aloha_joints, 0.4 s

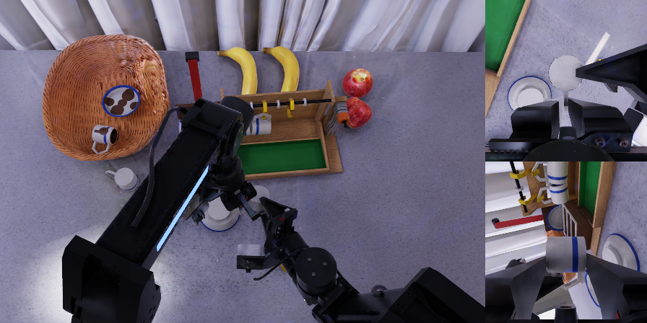R joints 35 109 20 71 12 -79, 347 -52 122, 87 38 -30, -34 3 -94, 44. L joints -29 135 119 -79 19 -143, 358 -5 138, -22 -23 -95, -87 -40 30, 6. Camera 156 18 804, 40 -5 -92, -9 -100 1
[-0.514, 2.354, 2.078, -1.378, 0.324, -2.499, 0.07, 0.603, 1.905, 0.356, 1.236, 0.202, -1.370, 0.52]

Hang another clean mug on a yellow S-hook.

[-0.514, 2.354, 2.078, -1.378, 0.329, -2.500, 0.29, 0.602, 1.905, 0.358, 1.236, 0.200, -1.362, 0.00]
